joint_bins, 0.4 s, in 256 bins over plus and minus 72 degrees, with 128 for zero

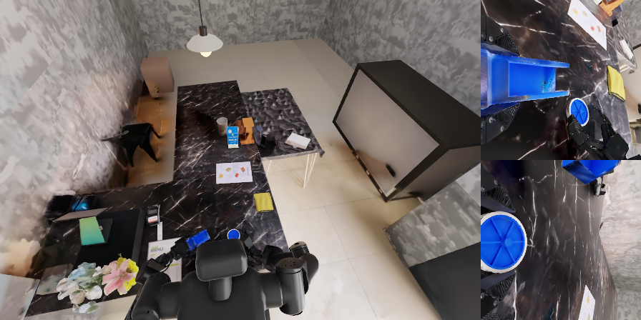R joints -36 -34 106 -70 -52 -34 -22, 396 -38 14, 70 58 -41, 64 -77 0, 85. L joints 31 34 0 -119 -15 9 -37, 343 195 110, 56 -53 -64, -82 -45 -35, 69. Camera -84 -60 1397, 63 -4 -78, -8 -100 -1

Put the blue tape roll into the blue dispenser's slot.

109 108 131 77 121 160 114 108 128 128 128 128 128 128 128 69
